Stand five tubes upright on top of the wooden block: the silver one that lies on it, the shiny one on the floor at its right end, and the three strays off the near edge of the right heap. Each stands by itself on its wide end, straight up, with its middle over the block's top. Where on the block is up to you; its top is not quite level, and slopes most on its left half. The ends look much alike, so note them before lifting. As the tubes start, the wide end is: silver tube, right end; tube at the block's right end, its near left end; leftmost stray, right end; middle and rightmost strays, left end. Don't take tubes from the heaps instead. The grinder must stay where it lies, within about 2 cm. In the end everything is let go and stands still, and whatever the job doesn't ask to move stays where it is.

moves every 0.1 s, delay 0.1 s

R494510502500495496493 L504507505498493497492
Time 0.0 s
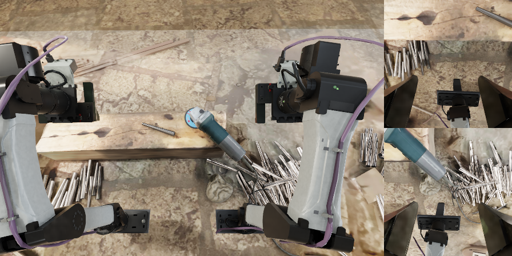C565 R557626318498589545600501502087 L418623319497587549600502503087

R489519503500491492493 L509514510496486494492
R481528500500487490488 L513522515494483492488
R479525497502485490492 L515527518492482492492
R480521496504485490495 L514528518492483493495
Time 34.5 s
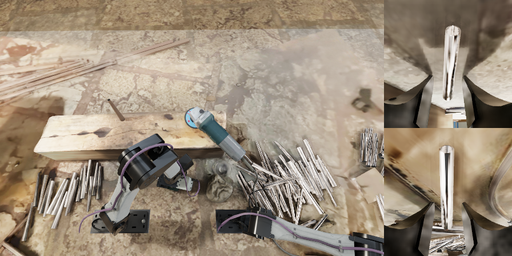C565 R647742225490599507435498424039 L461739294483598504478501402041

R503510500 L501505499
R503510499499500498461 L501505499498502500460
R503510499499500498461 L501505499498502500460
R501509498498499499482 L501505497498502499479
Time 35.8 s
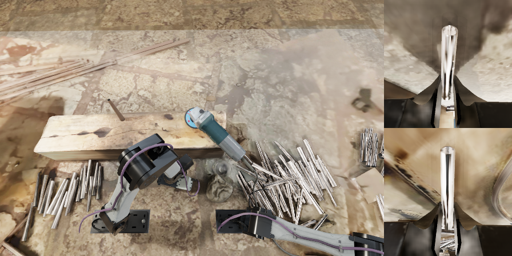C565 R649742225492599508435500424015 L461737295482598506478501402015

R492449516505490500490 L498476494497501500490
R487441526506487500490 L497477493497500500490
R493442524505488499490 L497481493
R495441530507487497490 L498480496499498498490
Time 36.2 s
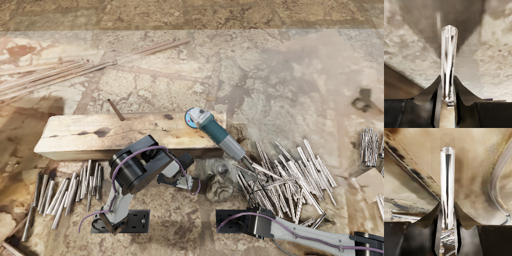C565 R644738227488599509439500420015 L461733295483598506478502403015

R492444534508486497490 L498479497500496497490
R484444538510485498490 L499476499501495496490
R484443540510484497490 L500476500502494495490
R485442541510484497490 L499478499502493494490
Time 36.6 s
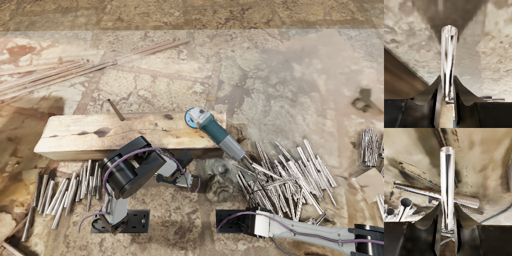C565 R639730238486598513451505413015 L461728297486599509481506402015

R483443541510485496490 L498480498502493495490
R482444540511485496490 L498481498502493495490
R479446540511486496490 L499481498502493494490
R480448539511486496490 L499481498503493494490
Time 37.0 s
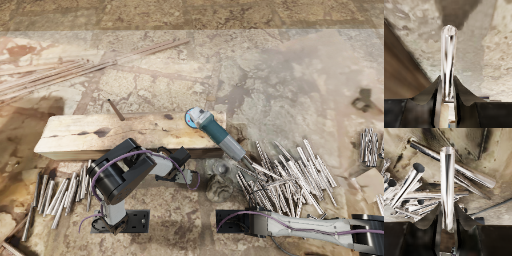C565 R633722248485597518463511408015 L461724299489599512488511401015

R481450536510488496490 L499482498502493494490
R486455529509490496490 L500485498501495495490
R486458525508492496490 L500487497501496496490
R486461521507493497490 L500488496500497496490
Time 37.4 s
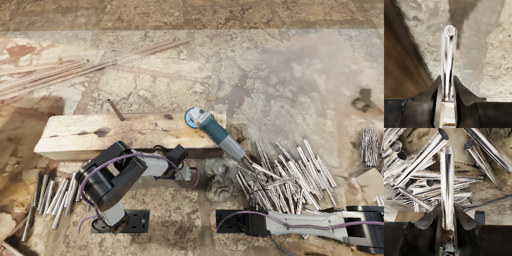C565 R628716256484596522472517405015 L460721300492599515494515401015

R486462520506493497490 L500489496500497496490
R490464519506493496490 L500489497501497496490
R491465517506494496490 L501490497501498496490
R491466515505495497490 L501490496500498496490
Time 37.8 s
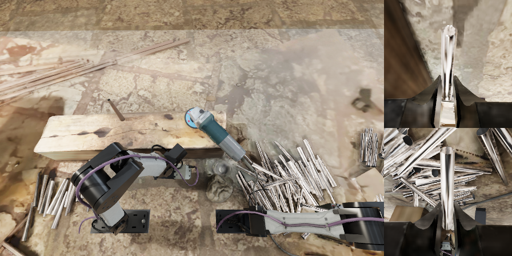C565 R625713260484596523477519405015 L460720300493598516496516401015

R492467514505495497490 L502490498501498496490
R492467514505495497490 L502490498501498496490
R491467515505495497490 L502490498501498496490
R492468513505496497490 L502490498500499496490
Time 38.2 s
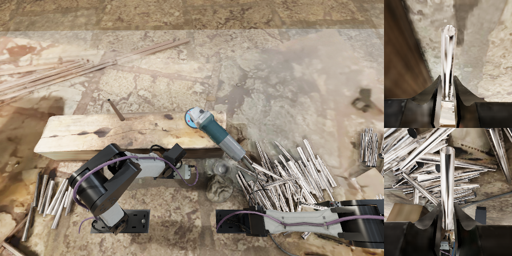C565 R624712262483596523479520404015 L460719300494598517497517401015

R494469511505497497490 L502491497500499497490
R495471509505497497490 L502492497500499497490
R495472508505498497490 L502493496500499497490
R496472508504498497490 L502493496500500497490
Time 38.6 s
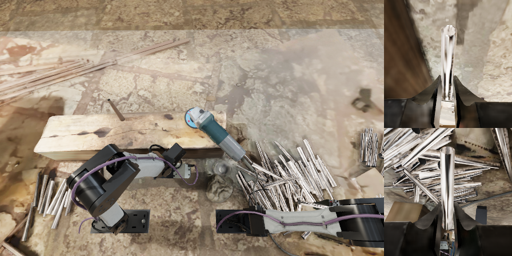C565 R623711263483596524480520404015 L460718300494598518498518402015

R497471508504498497490 L502494496
R498474507504498497490 L502497497
R497480505503498498490 L501499497
R497489503 L501500498
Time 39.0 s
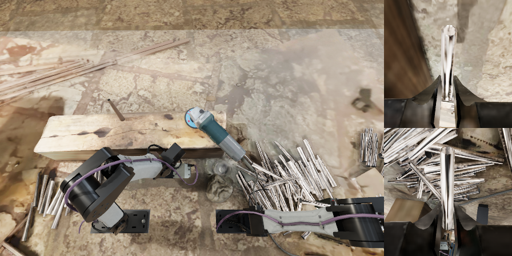C565 R623705265486595527482524405015 L460717300496598518499518402015

R497496501
R498500500
hold
hold
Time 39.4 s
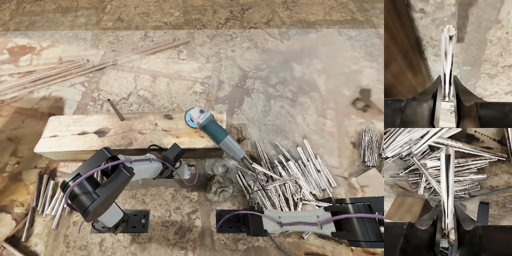C565 R622704265485595527483525405015 L460717299496598517499517401015

hold
R493494510501497499490 L499494503502497498490
R484488521503493497490 L498488505503494496490
R479482529505491496490 L498484507505492494490
R480479532507490494490 L496483508505491494490
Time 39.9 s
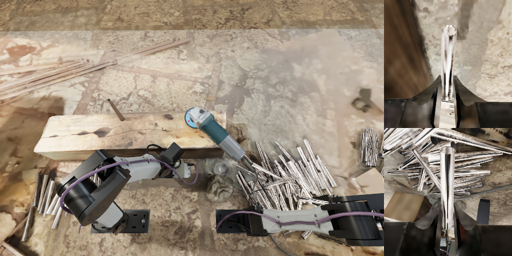C565 R616701270483595528489526404015 L460713301499598521503521402015

R481480531507490493490 L495484507505490494490
R480482529507491494490 L495484507505491494490
R480483530507491493490 L496484507506491494490
R481483531508491492490 L496484508506491493490
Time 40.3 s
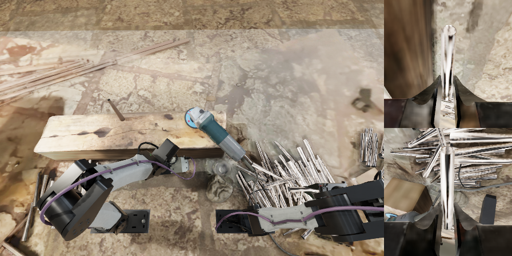C565 R607694279484593532501532405015 L459707303504596527514526405015

R481484530508491492490 L497484509506491493490
R483484531509491491490 L496484510506491493490
R483484532509492491490 L497483510507492493490
R483484533510492491490 L497483510507492492490
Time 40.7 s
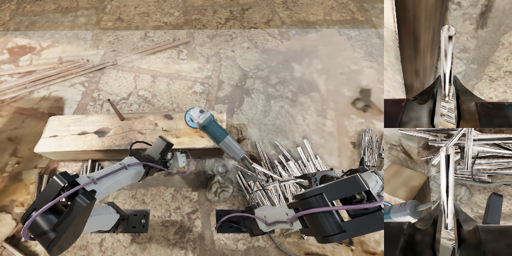C565 R596689287484592536516538409015 L458702306508594534524532408015

R490487528508495492490 L498487509506493494490
R490488528509495493490 L499487510506493493490
R487488529509495492490 L499486511506493493490
R481486533511493492490 L498483512508492492490
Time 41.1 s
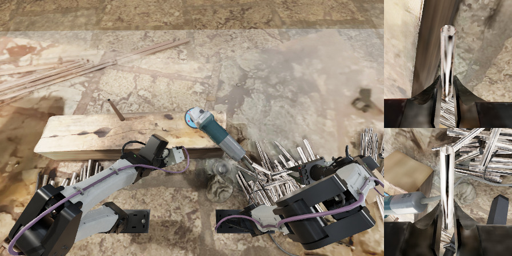C565 R588684294484591540528542414015 L456697307511591540532535412015

R488486529510495493490 L499485512507493493490
R489486530511495493490 L499486512507493493490
R487487531511495492490 L499485513508493492490
R480485535512493492490 L498482515509492491490
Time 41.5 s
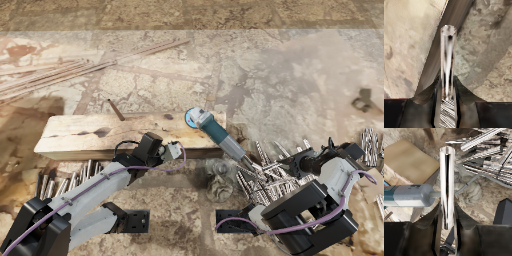C565 R579680301484588544539547421015 L455693309513588546541538417015

R487485531511495493490 L500484514508494492490
R488485532512495493490 L501484516509493492490
R486485533513495493490 L501484517509493492490
R481484536514493493490 L500481519511492491490
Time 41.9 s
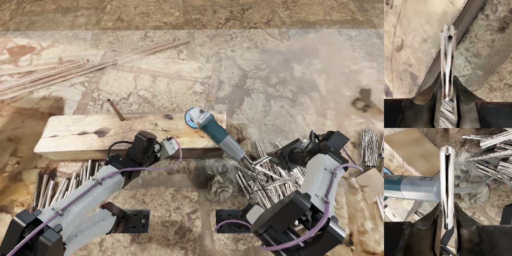C565 R569677307482586548550550429015 L453689311514584552549539422015

R479482537515492492490 L500479521512492490490
R479481539516492492490 L501479523513492489490
R479482539516492493490 L502479525514492489490
R479482539517492492490 L503478527514492488490
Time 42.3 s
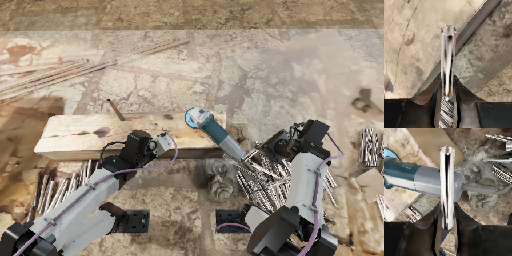C565 R557673314478582553562554442015 L451685313515580558558540429015

R478482540518493492490 L503477528515492488490
R478482540518493492490 L502476530516492488490
R479481542519493491490 L502476530517492487490
R479481544519494491490 L502475531517492487490
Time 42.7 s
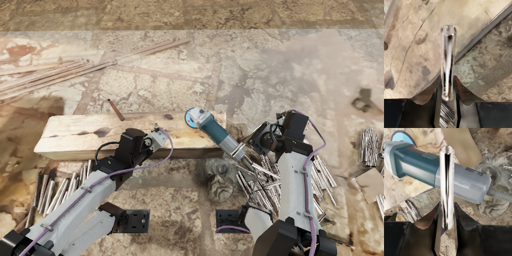C565 R545670319472577557571557458015 L449682316515575564567540437015

R477481544520494491490 L502474532517493487490
R476481544521494492490 L501473533518493487490
R475482545522495492490 L500473534518492487490
R474481545522495493490 L500472533519492488490
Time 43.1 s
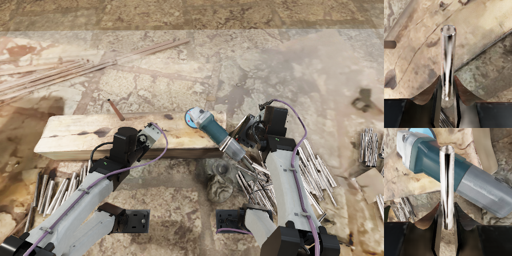C565 R533668325468572561579556476015 L446680320515569571575538447015

R472482546522495494490 L500471534519493488490
R471483547522496494490 L499471534519493487490
R470484548522496495490 L498471535520492487490
R468484547523496495490 L497471534520492487490
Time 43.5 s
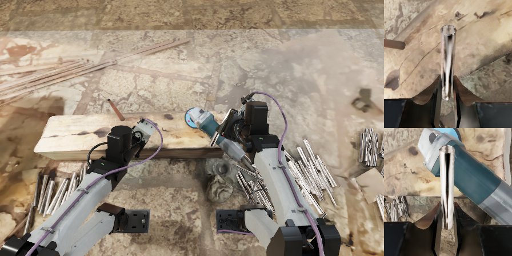C565 R520667330462567564584554494015 L444678325514561578583536457015

R467482548524497496490 L497472534520493488490
R466481547524497497490 L496473534519493488490
R465480548525497497490 L496474533519493488490
R463479548526497497490 L495475532519493488490
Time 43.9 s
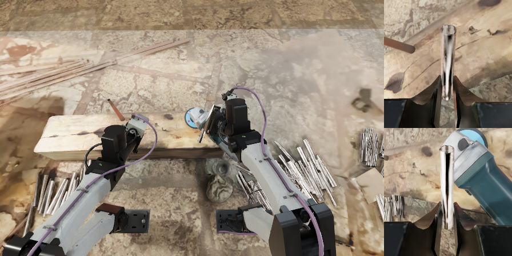C565 R507668335457562566586551509015 L441675330512553584589532468015

R461476549528496497490 L494474531519493488490
R470473546526498499490 L496474529518494491490
R469470547527499500490 L496474528518494491490
R465467549529498500490 L494475528518494490490
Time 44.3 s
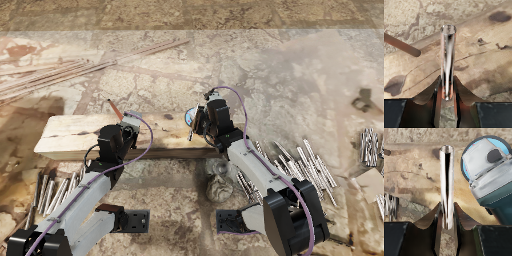C565 R498671337454558567587546520015 L439675333510546588593527475015

R458467549530497500490 L490476527518493489490
R455468548530496501490 L490475527518492489490
R455467548531497501490 L491474526519493489490
R455467548532497502490 L492473526519493489490
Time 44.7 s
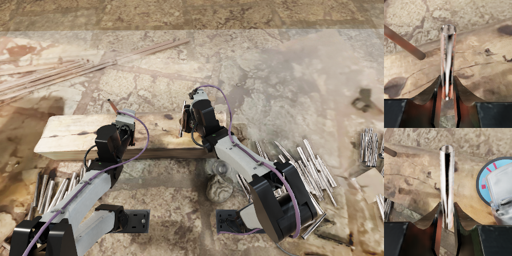C565 R484673343448551569585537537015 L436674337506540592597519486015

R454467546532497502490 L490474525519492488490
R453466545533497503490 L490473524520492488490
R453466543533497503490 L489473523520492489490
R452466541533497504490 L489474522520493490490
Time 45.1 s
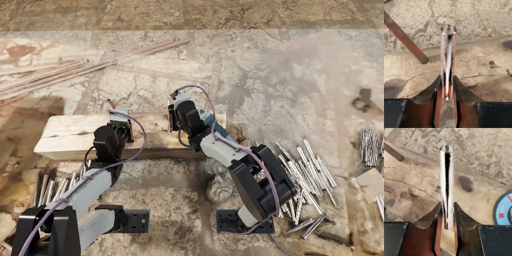C565 R470675347443542570582526551015 L432675339501533594599510495015

R452466539534498505490 L488475521520493491490
R456465537532499506490 L489476520519494492490
R458473533530499506490 L492481516516495494490
R461479531528500507490 L494485514514497497490
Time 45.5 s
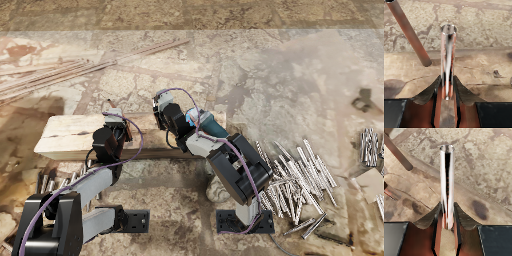C565 R457677351437532571577514562015 L429676342498528596600503502015

R464484528525500508490 L496488512512498498490
R468485525522501508490 L495490511511498499490
R478476523520502509490 L496485512511498500490
R487479521516504509490 L496484512511499500490
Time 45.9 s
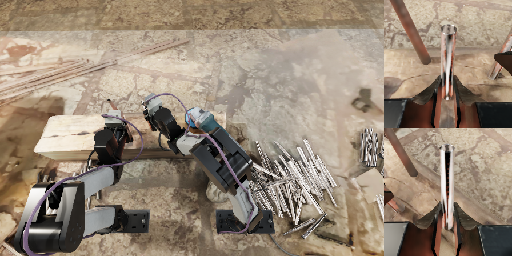C565 R447681353433525570573506568015 L429680341497529596600501503015

R494485520513505508490 L497485511510499500490
R496487519511505508490 L497487510510499500490
R496489518510505508490 L497486511511499500490
R496490518510505508490 L497484512512499500490
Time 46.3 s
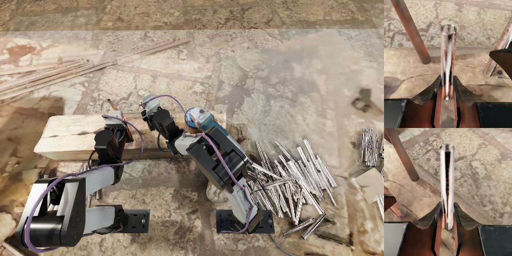C565 R447681353432522570573505569015 L429680342497528596600501503015

R497492517509505507490 L497487511511499500490
R498494517509505507490 L497489509510499500490
R498496516508505506490 L497491508509499500490
R498498516507505506490 L497492507508499500490
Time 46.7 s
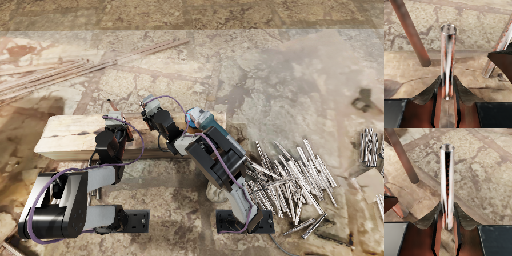C565 R446681354432519571572505569015 L429680343497525597600501503015

R499499515507505505490 L497495506506499500490
R500502514506505504490 L497498505505499500490
R500503514505505504490 L497500505504499500490
R500503513505505504490 L497500504504499500490
